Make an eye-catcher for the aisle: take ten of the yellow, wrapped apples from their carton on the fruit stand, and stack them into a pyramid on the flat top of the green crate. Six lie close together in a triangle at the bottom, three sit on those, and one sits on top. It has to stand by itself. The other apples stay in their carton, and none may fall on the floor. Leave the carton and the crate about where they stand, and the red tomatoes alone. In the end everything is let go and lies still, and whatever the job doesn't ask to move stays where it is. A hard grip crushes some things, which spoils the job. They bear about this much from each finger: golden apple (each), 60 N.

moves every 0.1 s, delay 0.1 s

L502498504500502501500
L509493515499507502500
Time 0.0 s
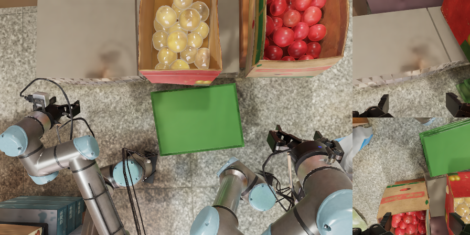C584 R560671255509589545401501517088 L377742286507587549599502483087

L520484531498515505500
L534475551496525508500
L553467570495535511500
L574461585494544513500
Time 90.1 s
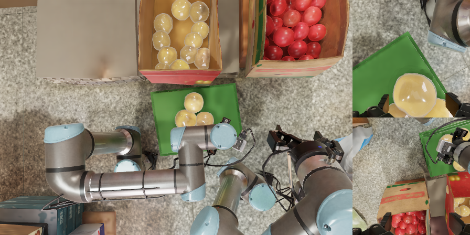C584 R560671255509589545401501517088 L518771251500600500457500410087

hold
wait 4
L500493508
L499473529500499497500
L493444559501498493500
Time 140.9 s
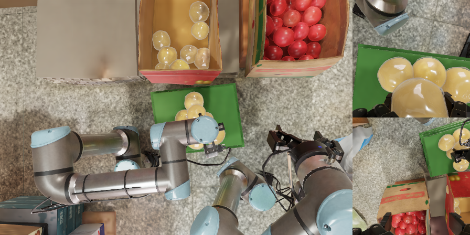C584 R560671255509589545401501517087 L505762255500600500403500475075

hold
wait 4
L500506500
L500512500
L500518500
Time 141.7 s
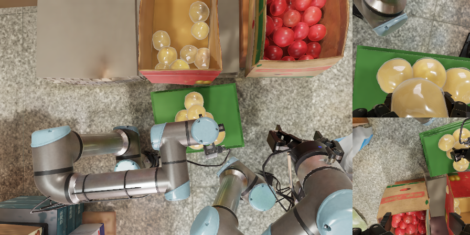C584 R560671255509589545401501517087 L505763255500600500403500476075

L500519499
L500518499
L500517499
L500513499
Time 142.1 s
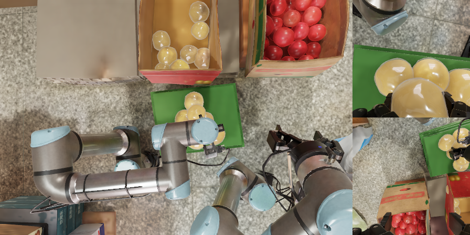C584 R560671255509589545401501517087 L505767255500600500403500476075

L500509500
L500506500500500500514
L500503500500500500511
L500502500500500500511
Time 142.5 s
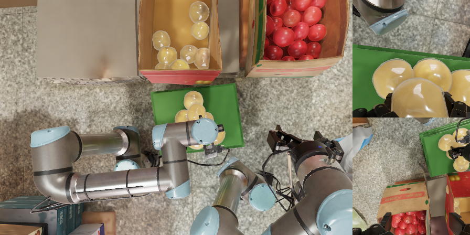C584 R560671255509589545401501517087 L505769255500600500403500476075

L500502500500500500511
L500497500500500500510
L500492500
L500485500
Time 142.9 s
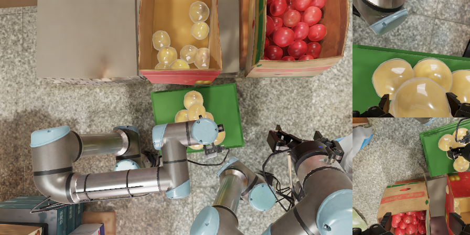C584 R560671255509589545401501517087 L505769255500600500403500476086

L500480500
L500477500
L500480500
L500480500
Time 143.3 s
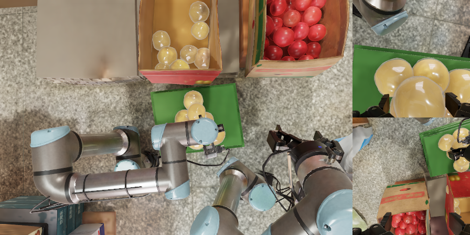C584 R560671255509589545401501517087 L505765255500600500403500476086

L500479500
L500477500
L500476500
L500481500
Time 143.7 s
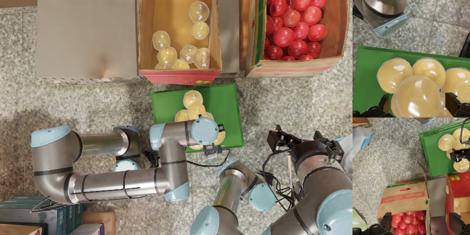C584 R560671255509589545401501517087 L505760255500600500403500476086

L500487500
L500492500
L500496500
hold
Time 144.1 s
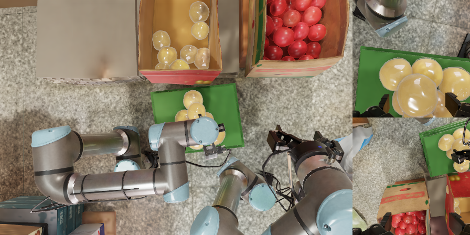C584 R560671255509589545401501517087 L505756255500600500403500476086

hold
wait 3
L497501505
L494501510
L493501510
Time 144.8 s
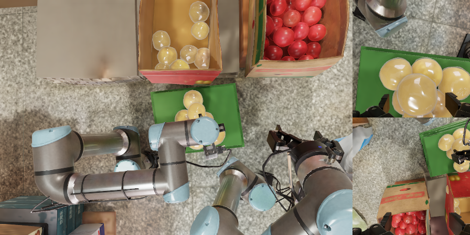C584 R560671255509589545401501517087 L504756255500600500403500476086

L494507508
L496512505
L497518503
L498521502
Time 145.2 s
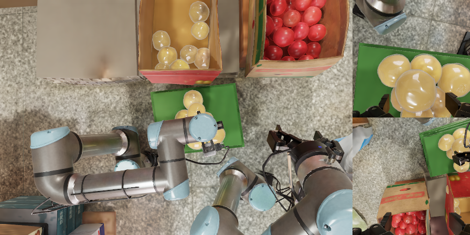C584 R560671255509589545401501517087 L503758257500600500403500476086

L499520501
L499521501
L499521500
L499520500
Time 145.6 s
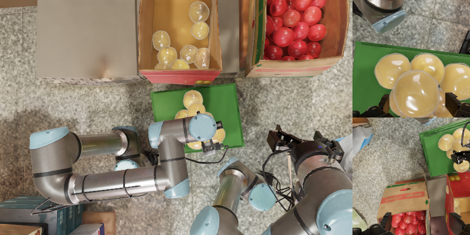C584 R560671255509589545401501517087 L503763257500600500403500476086

L499520500
L500518500
L500517500
L500515500
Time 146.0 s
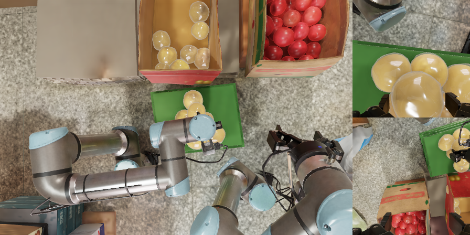C584 R560671255509589545401501517087 L503768257500600500403500476086

L499514500
L499511500
L499507500
L499505500
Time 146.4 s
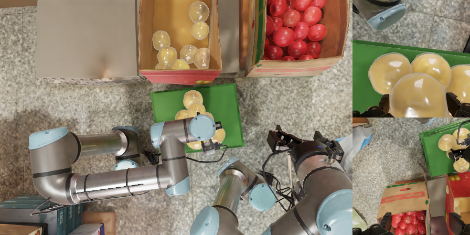C584 R560671255509589545401501517087 L503771257500600500403500476086

L500502500500500500460
L500501500500500500460
L500500500500500500460
hold
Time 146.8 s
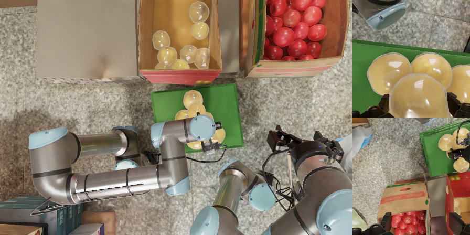C584 R560671255509589545401501517087 L503772257500600500403500476074

L500499500500500500460
L500499500500500500460
L500493500500500500460
L500487500
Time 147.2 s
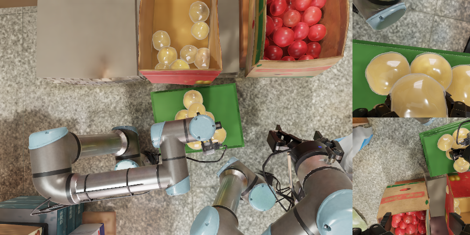C584 R560671255509589545401501517087 L503772257500600500403500476074

L500481500
L500479500
L500483500
L500488500
